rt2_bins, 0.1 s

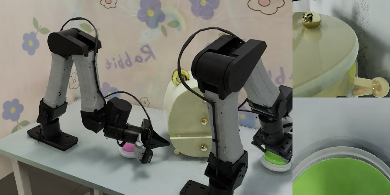R 267 -401 41, 47 -16 -87, -32 -95 0, 69. L 117 -89 57, 54 -79 -31, -16 26 -95, 0. Camera -587 -455 549, 78 49 -39, 53 -85 0

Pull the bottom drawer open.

0 128 128 128 128 128 128 91 128 128 128 128 128 128 255
